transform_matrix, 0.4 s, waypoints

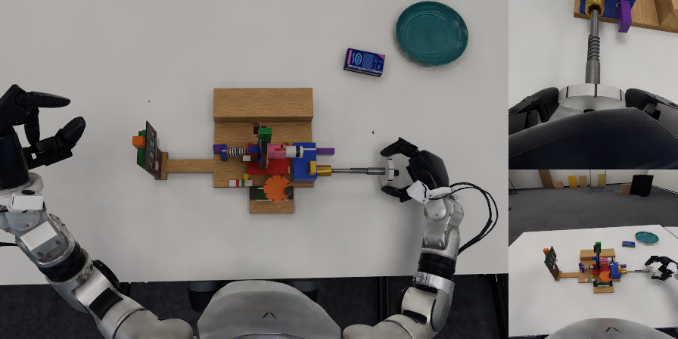R 329 -257 49, 9 71 -69, 98 4 18, 63, tips -22 44 120, -25 122 120, -53 46 56. L 317 262 391, 59 -79 -15, 46 18 87, 24, tips 7 67 123, 13 107 122, 51 52 62. Camera 147 23 832, 22 1 -98, 3 -100 0
right matrix: -0.157 0.983 0.093 0.329 0.698 0.044 0.715 -0.257 0.699 0.177 -0.693 0.049; gripper: 0.063; thumb: -0.022 0.044 0.120; index: -0.025 0.122 0.120; middle: -0.053 0.046 0.056
left matrix: 0.661 0.461 0.592 0.317 0.582 0.183 -0.792 0.262 -0.474 0.868 -0.148 0.391; gripper: 0.024; thumb: 0.007 0.067 0.123; index: 0.013 0.107 0.122; middle: 0.051 0.052 0.062

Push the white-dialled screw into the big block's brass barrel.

right matrix: -0.156 0.983 0.092 0.329 0.698 0.044 0.714 -0.251 0.699 0.176 -0.694 0.049; gripper: 0.049; index: -0.025 0.123 0.120
left matrix: 0.661 0.460 0.593 0.317 0.583 0.182 -0.792 0.262 -0.472 0.869 -0.148 0.392; gripper: 0.030; thumb: 0.007 0.068 0.123; index: 0.012 0.106 0.121
